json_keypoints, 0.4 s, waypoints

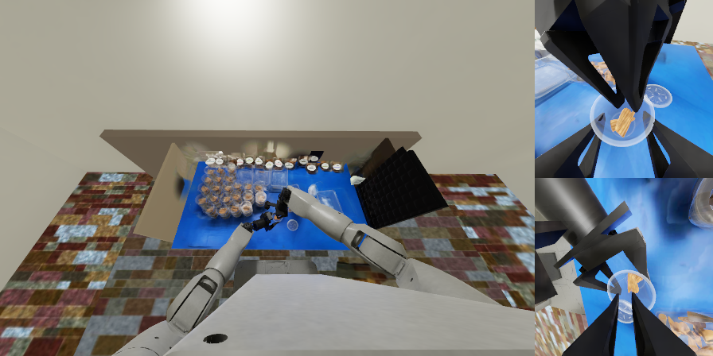R 421 -16 79, -29 19 -94, 95 -8 -31, 19. L 420 -5 43, 40 -85 -34, -90 -43 0, 56. Base. Camera 160 58 1001, 50 0 -86, 0 -100 0
{"right": {"points": [455.9, -39.3, 191.9, 402.8, -14.7, 85.4, 439.4, -17.9, 73.4]}, "left": {"points": [372.2, 97.2, 83.8, 386.0, -20.9, 42.7, 454.4, 11.3, 42.6]}, "base": [0.0, 0.0, 0.000]}

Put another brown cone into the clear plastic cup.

{"right": {"points": [459.6, -36.9, 196.1, 406.3, -12.0, 89.6, 444.4, -15.0, 77.4]}, "left": {"points": [371.3, 96.7, 84.1, 386.9, -20.7, 42.6, 453.1, 11.0, 42.6]}, "base": [-0.3, -0.3, 0.000]}
